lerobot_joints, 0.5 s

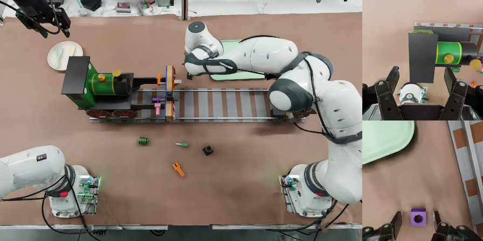R joints 36 55 6 -72 -7 130 150, 567 -28 18, 2 2 -100, -96 26 -1, 50. L joints 18 -22 -24 -114 -8 95 -4, 444 452 457, 0 0 -100, 3 -100 0, 70. Camera -92 21 1039, 35 1 -94, 0 -100 -1
{"right_j1.pos": 35.8, "right_j2.pos": 55.2, "right_j3.pos": 6.5, "right_j4.pos": -72.3, "right_j5.pos": -6.7, "right_j6.pos": 129.8, "right_j7.pos": 150.3, "right_grip.pos": 59, "left_j1.pos": 17.8, "left_j2.pos": -22.1, "left_j3.pos": -23.8, "left_j4.pos": -114.3, "left_j5.pos": -8.2, "left_j6.pos": 95.1, "left_j7.pos": -4.5, "left_grip.pos": 82}

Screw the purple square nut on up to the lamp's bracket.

{"right_j1.pos": 36.2, "right_j2.pos": 55.6, "right_j3.pos": 5.8, "right_j4.pos": -71.7, "right_j5.pos": -6.5, "right_j6.pos": 130.0, "right_j7.pos": 150.6, "right_grip.pos": 58, "left_j1.pos": 17.8, "left_j2.pos": -22.1, "left_j3.pos": -23.8, "left_j4.pos": -114.3, "left_j5.pos": -8.2, "left_j6.pos": 95.1, "left_j7.pos": -4.5, "left_grip.pos": 82}
